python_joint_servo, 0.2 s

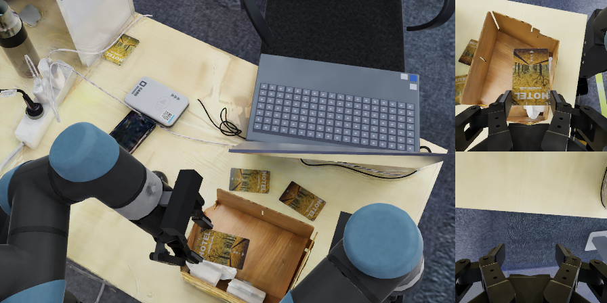R joints -203 -131 141 -119 -100 -118, 292 -273 219, 23 -28 -93, 97 10 21, 66. L joints -241 -129 152 -142 -100 17, 228 35 175, 9 -50 -86, -98 -18 0, 49. Camera 12 -120 984, 42 20 -88, 43 -90 0
right.servo_j([-3.545, -2.289, 2.462, -2.071, -1.743, -2.062])
right.gripper.move(0.066)
left.servo_j([-4.199, -2.245, 2.655, -2.481, -1.742, 0.296])
left.gripper.move(0.049)

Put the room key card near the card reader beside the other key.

right.servo_j([-3.514, -2.268, 2.439, -1.954, -1.608, -2.058])
left.gripper.move(0.039)
